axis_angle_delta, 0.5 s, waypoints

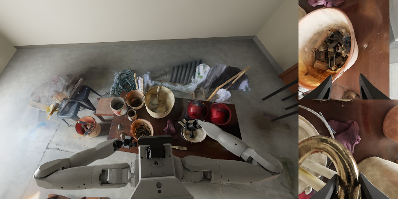R 319 -330 295, 6 36 -93, 16 92 37, 31. L 243 177 267, 20 -54 -82, -93 17 -34, 39. Camera 48 35 1450, 47 -3 -88, -7 -100 0

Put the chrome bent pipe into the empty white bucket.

right position: -2.5 -9.9 -2.5; rotation: -0.57 0.01 0.82 11.2; gripper: 0.0
left rotation: 0.57 0.81 0.15 0.1; gripper: 4.0
